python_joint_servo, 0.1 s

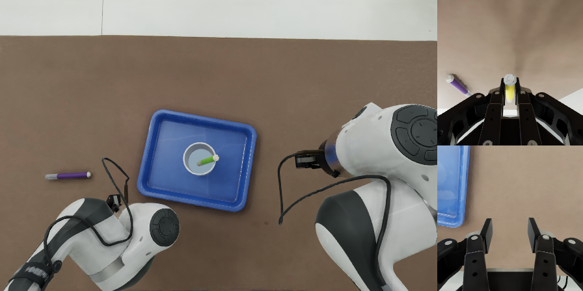R joints 26 -4 -6 -113 -1 108 18, 502 -219 227, 0 0 -100, 6 -100 0, 46. L joints -1 -7 -36 -142 28 111 36, 360 312 53, -4 62 -78, -100 -7 0, 15. Camera 444 12 865, 15 -2 -99, 0 -100 2
right.servo_j([0.449, -0.077, -0.099, -1.965, -0.024, 1.892, 0.315])
right.gripper.move(0.046)
left.servo_j([-0.012, -0.115, -0.635, -2.479, 0.497, 1.929, 0.630])
left.gripper.move(0.015)

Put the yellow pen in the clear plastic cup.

left.servo_j([-0.039, -0.269, -0.561, -2.353, 0.242, 1.885, 0.888])
left.gripper.move(0.000)
